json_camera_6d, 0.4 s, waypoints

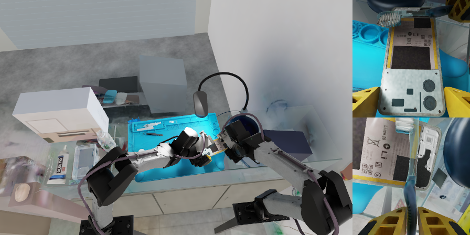R 257 150 898, 6 24 97, 79 -60 10, 10. L 125 149 915, 70 11 71, 40 76 -52, 69. Camera 909, -2 -54 -84
{"right": {"position": [0.257, 0.150, 0.898], "rotation": [-0.607, -0.764, 0.220, 0.793, -0.601, 0.100], "gripper": 0.010}, "left": {"position": [0.125, 0.149, 0.915], "rotation": [0.591, -0.645, -0.485, 0.402, 0.757, -0.516], "gripper": 0.069}}

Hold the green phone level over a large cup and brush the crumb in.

{"right": {"position": [0.237, 0.157, 0.867], "rotation": [-0.664, -0.726, 0.178, 0.748, -0.644, 0.159], "gripper": 0.005}, "left": {"position": [0.070, 0.104, 0.888], "rotation": [0.614, -0.568, -0.547, 0.270, 0.803, -0.531], "gripper": 0.056}}
